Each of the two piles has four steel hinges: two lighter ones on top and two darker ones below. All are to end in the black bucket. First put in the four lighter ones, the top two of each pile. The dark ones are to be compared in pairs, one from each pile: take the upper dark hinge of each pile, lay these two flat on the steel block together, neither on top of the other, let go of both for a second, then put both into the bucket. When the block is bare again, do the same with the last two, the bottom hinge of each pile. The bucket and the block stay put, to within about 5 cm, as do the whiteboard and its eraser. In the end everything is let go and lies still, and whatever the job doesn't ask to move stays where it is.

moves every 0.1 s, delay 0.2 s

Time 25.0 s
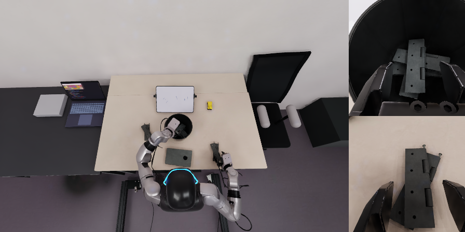C565 R571757299475554580596502529055e573724219 L504732337543569558580501440054e456712286

L446487497508467494500
L439493498505463496500
L440507499502462497500
L443518500501463498500
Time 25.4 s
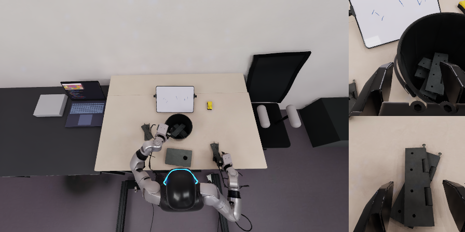C565 R572757299475554580596501529055e573724219 L487725337525553581595502469054e446720278

L450537501500466498500
L454549502500467499500
L457557503499468500500
L458559503499468501500
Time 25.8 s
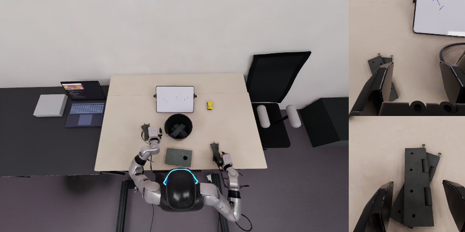C565 R572757299475554580596501529055e573724219 L468735336489552584599499513054e444727271

L466548502499475501500
L475536501499482501500
L487519500500491501500
L496511499
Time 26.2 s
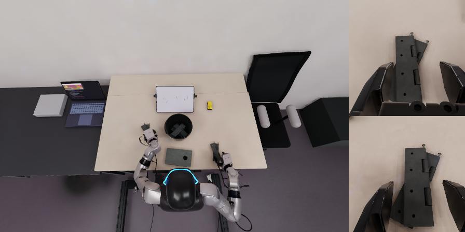C565 R572757299475554580596501529055e573724219 L454753337460554574588499548054e449736266

L501505498
L504505498
L504504498
L504504498
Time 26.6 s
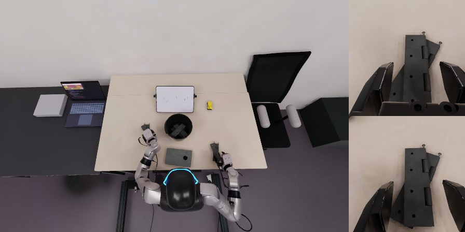C565 R572757299475554580596501529055e573724219 L451756338455553572585499553054e450737266

L503503498
L502502499
hold
hold
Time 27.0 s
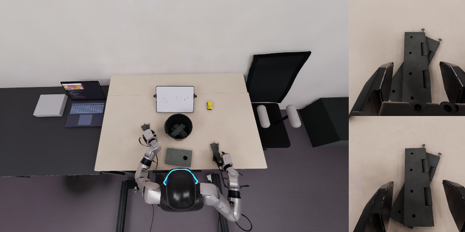C565 R572757299475554580596501529055e573724219 L451757337455554572585500553054e450737265

hold
R500510500 L500509500
R500519500 L500519501
R499523500 L498523501500500501500
R499522499 L498522501
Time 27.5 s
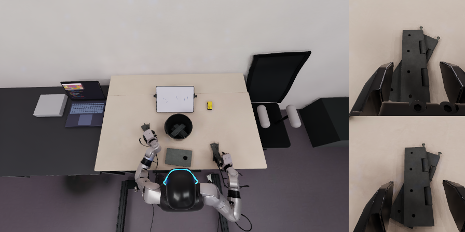C565 R572759299475554580596502529055e573725219 L452759337457554572586499552054e450737265

R499514499 L498513501
R499508499 L499506501
R498503499
R498502499
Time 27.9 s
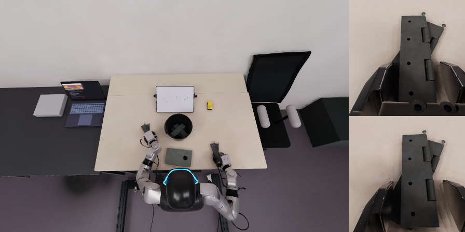C565 R572765299475554580596502528055e571727220 L452765337457554572586499552054e452739264

R498501499500500500464 L500500500500500501464
R498501500500500500464 L500500500499500501464
R499501500500500500477 L500500500499500500478
R499501500500500500483 L500501500500500500483
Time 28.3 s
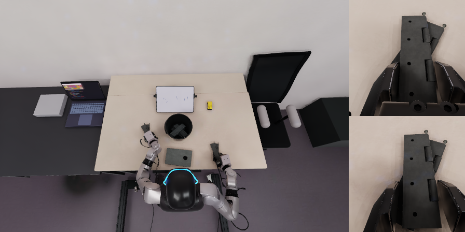C565 R572765299475554580596502529040e571727220 L452765338456554572586500552039e452739264

R499502499500500500483 L500500500500500500483
R499501499500500500483 L500500500500500500483
hold
hold
